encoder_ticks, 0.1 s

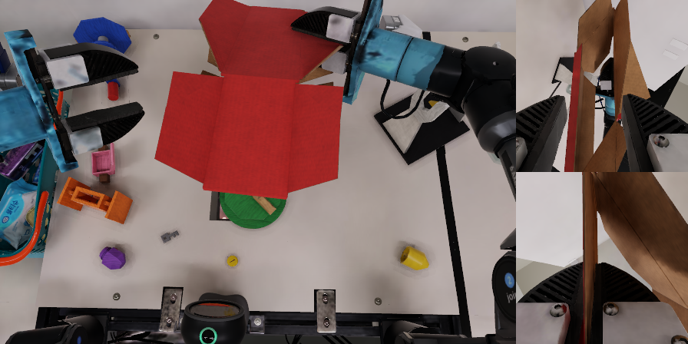R joints -2 103 -75 88 59 10, 453 -85 250, 47 85 -24, -52 5 -85, 3. L joints 8 73 -64 -68 66 -28, 325 132 306, 51 -77 -38, 51 -8 86, 47. Camera 110 -32 700, 27 1 -96, 1 -100 -1
2021,3214,1200,3045,2724,2161,3,2135,2878,1322,1279,2794,1734,47

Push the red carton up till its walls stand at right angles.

2008,3223,1194,3075,2753,2165,0,2135,2879,1323,1273,2794,1736,47
